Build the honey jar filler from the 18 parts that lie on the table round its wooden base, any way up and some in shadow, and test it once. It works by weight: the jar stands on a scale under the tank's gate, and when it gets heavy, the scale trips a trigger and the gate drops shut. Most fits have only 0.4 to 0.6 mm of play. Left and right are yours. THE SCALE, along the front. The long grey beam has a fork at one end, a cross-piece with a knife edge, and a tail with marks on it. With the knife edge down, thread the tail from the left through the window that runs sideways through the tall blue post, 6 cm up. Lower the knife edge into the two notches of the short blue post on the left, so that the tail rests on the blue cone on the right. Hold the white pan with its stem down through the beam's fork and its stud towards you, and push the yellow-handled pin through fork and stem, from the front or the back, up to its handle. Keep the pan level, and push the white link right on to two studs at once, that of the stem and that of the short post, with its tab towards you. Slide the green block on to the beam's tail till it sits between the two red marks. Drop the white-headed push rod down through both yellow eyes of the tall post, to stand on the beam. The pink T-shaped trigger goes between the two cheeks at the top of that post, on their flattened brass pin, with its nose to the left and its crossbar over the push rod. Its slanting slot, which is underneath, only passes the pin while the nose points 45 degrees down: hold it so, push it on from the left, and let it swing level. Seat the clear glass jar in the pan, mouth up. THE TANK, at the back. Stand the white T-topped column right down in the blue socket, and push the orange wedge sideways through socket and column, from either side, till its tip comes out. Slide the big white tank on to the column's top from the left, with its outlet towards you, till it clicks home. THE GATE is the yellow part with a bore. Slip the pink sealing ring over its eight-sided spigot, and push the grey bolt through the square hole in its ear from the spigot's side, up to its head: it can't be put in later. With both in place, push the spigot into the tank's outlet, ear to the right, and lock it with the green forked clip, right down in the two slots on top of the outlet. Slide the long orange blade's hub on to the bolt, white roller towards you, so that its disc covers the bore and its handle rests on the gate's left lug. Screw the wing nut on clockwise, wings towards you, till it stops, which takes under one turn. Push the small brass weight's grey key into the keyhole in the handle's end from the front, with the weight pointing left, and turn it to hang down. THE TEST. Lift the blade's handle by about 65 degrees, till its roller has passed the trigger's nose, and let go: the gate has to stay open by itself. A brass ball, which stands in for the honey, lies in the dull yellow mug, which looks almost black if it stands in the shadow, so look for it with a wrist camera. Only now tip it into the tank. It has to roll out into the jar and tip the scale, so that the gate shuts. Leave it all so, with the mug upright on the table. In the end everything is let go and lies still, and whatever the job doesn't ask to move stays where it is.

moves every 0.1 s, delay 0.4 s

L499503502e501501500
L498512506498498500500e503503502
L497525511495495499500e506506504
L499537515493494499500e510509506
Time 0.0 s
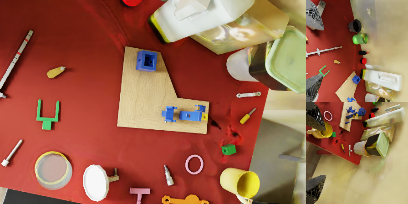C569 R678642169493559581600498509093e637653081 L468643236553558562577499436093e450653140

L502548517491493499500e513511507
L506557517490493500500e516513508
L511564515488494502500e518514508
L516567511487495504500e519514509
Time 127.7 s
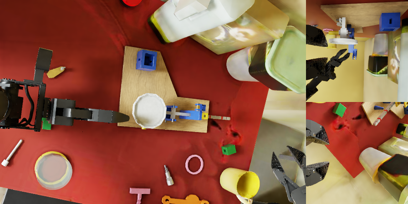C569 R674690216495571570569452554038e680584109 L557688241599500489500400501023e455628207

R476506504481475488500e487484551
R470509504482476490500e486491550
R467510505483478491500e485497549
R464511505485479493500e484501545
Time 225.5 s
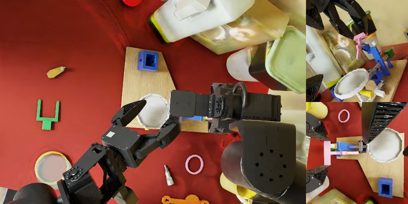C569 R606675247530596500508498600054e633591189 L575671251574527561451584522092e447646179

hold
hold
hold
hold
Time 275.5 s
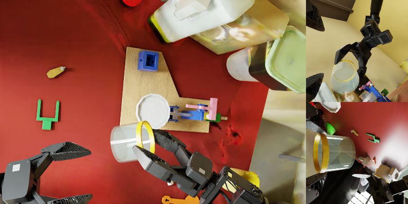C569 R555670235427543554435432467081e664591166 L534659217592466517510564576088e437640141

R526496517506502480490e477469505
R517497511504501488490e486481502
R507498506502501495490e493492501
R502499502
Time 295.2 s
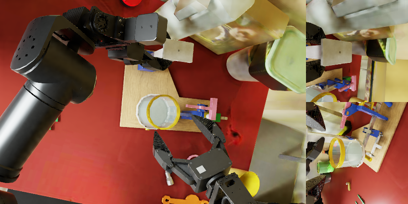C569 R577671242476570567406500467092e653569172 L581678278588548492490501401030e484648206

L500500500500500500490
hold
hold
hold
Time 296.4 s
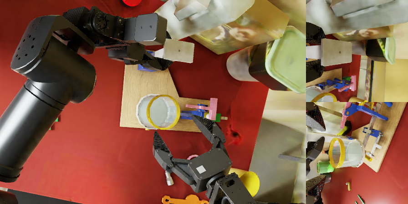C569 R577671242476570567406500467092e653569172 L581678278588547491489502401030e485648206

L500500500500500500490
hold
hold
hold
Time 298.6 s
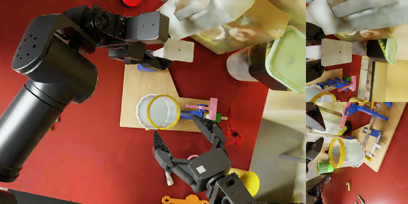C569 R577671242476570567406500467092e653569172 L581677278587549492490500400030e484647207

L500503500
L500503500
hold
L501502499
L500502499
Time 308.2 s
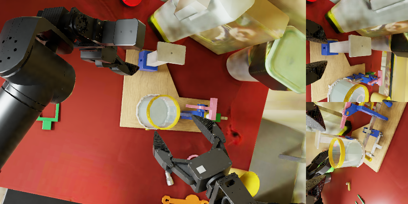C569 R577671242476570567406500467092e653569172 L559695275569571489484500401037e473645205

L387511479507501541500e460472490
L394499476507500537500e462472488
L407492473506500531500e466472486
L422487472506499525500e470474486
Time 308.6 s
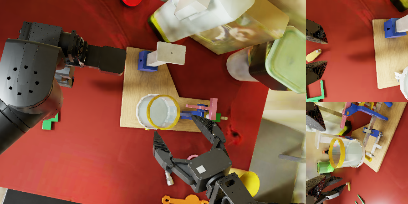C569 R577671242476570567406500467092e653569172 L511710267507600496481497402037e457635203

L439486474505499520500e476477487
L458489478503500514500e483483490
L476494486501500507500e490490493
L490497494e496495497
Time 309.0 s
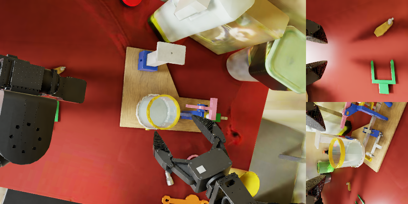C569 R577671242476570567406500467092e653569172 L475706258466594505484499401037e445626198

L498499499
hold
hold
hold
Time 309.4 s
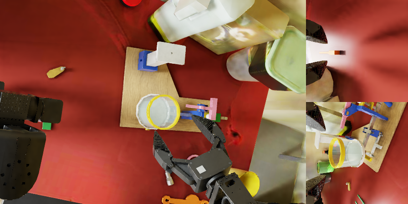C569 R577671242476570567406500467092e653569172 L466703253458590506485499401037e440621196

L499506501
L497511502
L495515500500499500500
L495516500
L495516500500498500500
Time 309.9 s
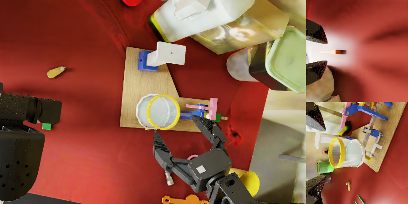C569 R577671242476570567406500467092e653569172 L466704253458590507484500401037e440621195

L496512500
L496511500e502498503
L494512501e501498503
L492512501
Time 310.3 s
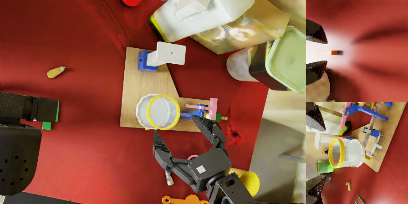C569 R577671242476570567406500467092e653569172 L464710253458590506486500401037e441623196

L493509501
L496508499
L497507500
L499504500500500500463
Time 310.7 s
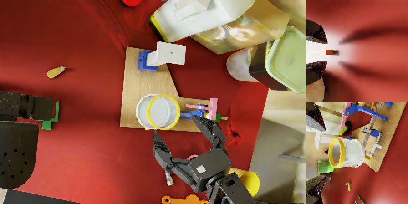C569 R577671242476570567406500467092e653569172 L462715254458590506487500401037e441623196

L500502501500500500463
L500501501500500500473
L500500501500500500490
L500500500500500500490
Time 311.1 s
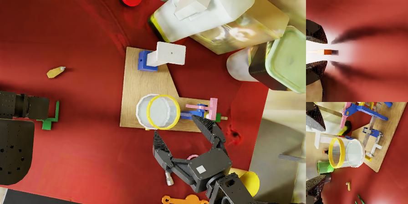C569 R577671242476570567406500467092e653569172 L461717253458590506487500401020e441624196

L500500500500500500490
L500494500
L500489500
L500472502
L500459502
L500471504
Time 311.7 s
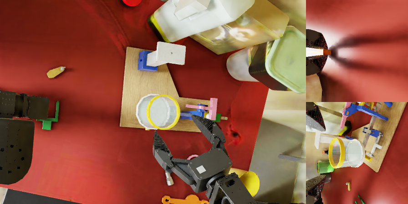C569 R577671242476570567406500467092e653569172 L461716253458590505487499401011e441623196

L500489503
hold
hold
hold
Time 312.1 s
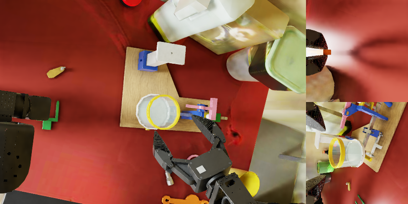C569 R577671242476570567406500467092e653569172 L461705254458590506487500401011e439619195

L499499503501502500490e499499499
L499499513504505502490e500499500
L501497527508510503490e501499502
L505496540511515504490e502499504
L509492550514520505490e503499505
L515489557516524506490e503498506
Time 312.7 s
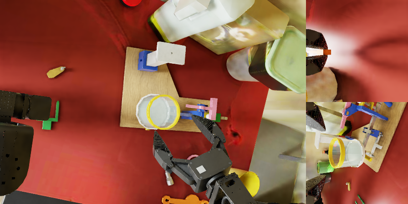C569 R577671242476570567406500467092e653569172 L461704258457589512481504402011e439618195

L524486560518528507490e504498507
L534484559518531507490e505498507
L545484554516534508490e505497508
L553485547515536508490e505496508
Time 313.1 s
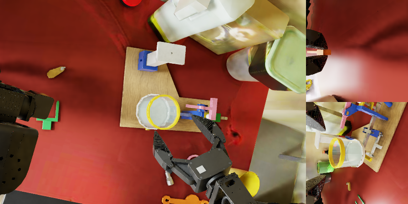C569 R577671242476570567406500467092e653569172 L466700280459580544451522415011e439617197

L560488536514538508490e505495508
L563494523511539508490e504494508
L563501509508539508490e504493508
L558508497506537508490e504493507
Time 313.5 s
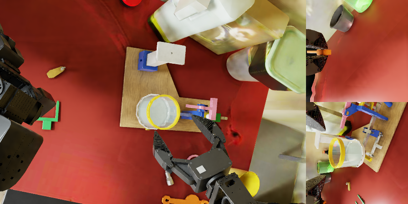C569 R577671242476570567406500467092e653569172 L487693301484562577415531458011e441616200

L550516486503535509490e504493507
L541522478500533510490e504493506
L530524474498530509490e503493505
L520525472496526508490e503493505
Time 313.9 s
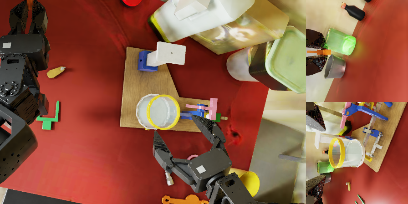C569 R577671242476570567406500467092e653569172 L513694303524553582404523513011e443613202

L511524473496521508490e502494504
L505520477496517507490e502495503
L502516482496512505490e502496503
L500509491498507503490e501498502
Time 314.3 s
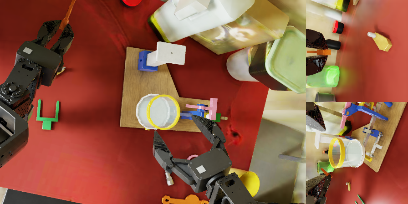C569 R577671242476570567406500467092e653569172 L524702293546558567413514548011e444611204

L500503496499503501490e501499501
hold
hold
hold
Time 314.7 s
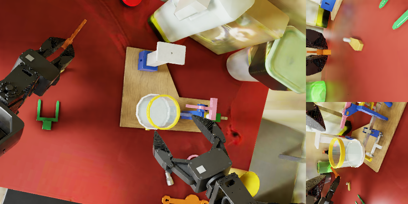C569 R577671242476570567406500467092e653569172 L526709286553565554423510563011e444609205

hold
L505501500501502500490e502501502
L515500500502508501490e508501507
L529500500502517502490e516501514
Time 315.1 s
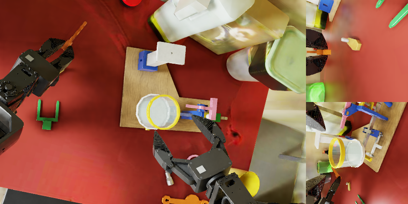C569 R577671242476570567406500467092e653569172 L526709285553565554423510563011e445609206

L539501499503524504490e523501520
L544501499503528506490e530501524
L543502496502531508490e536499526
L537502496502532510490e539498526
L528504497501530513490e541497523
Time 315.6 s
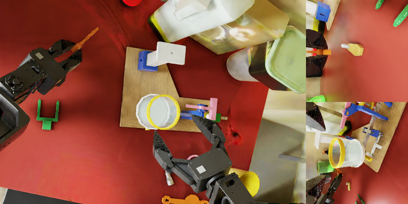C569 R577671242476570567406500467092e653569172 L538710284563567539443506582011e452609212

L520504497500527514490e541496520
L515499501500523513490e538495517
L508498503500518513490e533495513
L503498504500513511490e526496509
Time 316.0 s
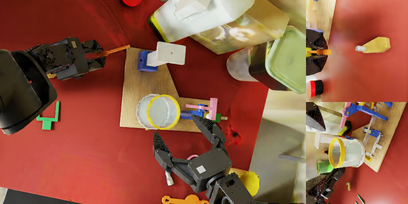C569 R577671242476570567406500467092e653569172 L550712280565575513479500598011e464609219

L503497504501507506490e516497505
L501498504501503502490e506498502
hold
hold
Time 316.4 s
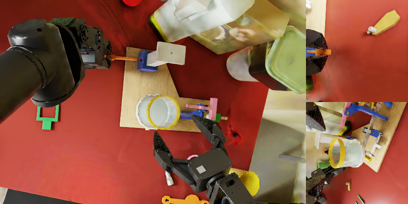C569 R577671242476570567406500467092e653569172 L553712280551586496508500600011e477607225

hold
hold
L502500499
L502500499
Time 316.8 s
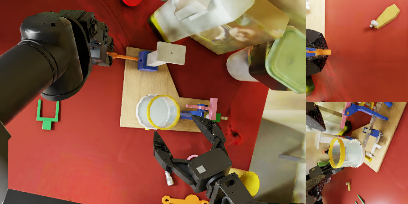C569 R577671242476570567406500467092e653569172 L553711281550587495509500600011e479607226

L503500499
L503500500
L503500499
L503499500
L503499500
L503499500
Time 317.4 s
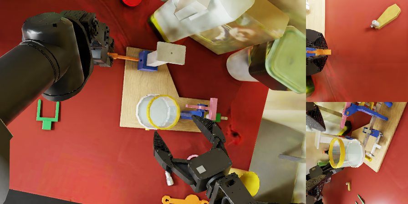C569 R577671242476570567406500467092e653569172 L554712280550587495510500600011e480607226

L503499501
L503499501
L504499501
L503499500
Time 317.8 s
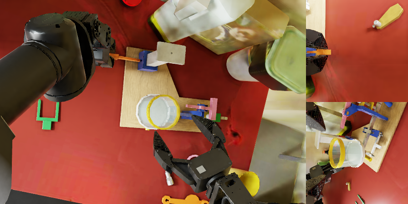C569 R577671242476570567406500467092e653569172 L555712280550587495510500600011e480607226

L503500500
L503500500
L504499500
L504499500
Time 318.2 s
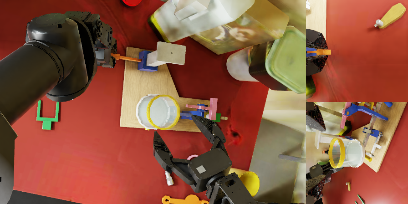C569 R577671242476570567406500467092e653569172 L556712280550587495510500600011e481607226

L503500500
L504500500
L503500500
L504499500
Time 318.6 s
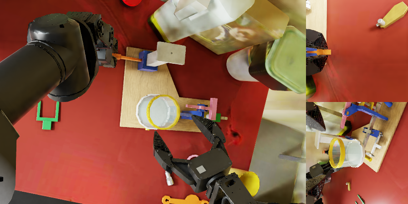C569 R577671242476570567406500467092e653569172 L556711280550587495510500600011e481607226

L503500500
L504500500
L504500500
L504499500
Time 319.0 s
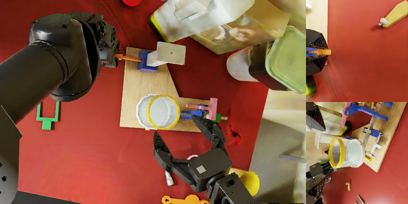C569 R577671242476570567406500467092e653569172 L557711280550587495510500600011e482607226

L503499500
L503500500
L504500500
L503500500
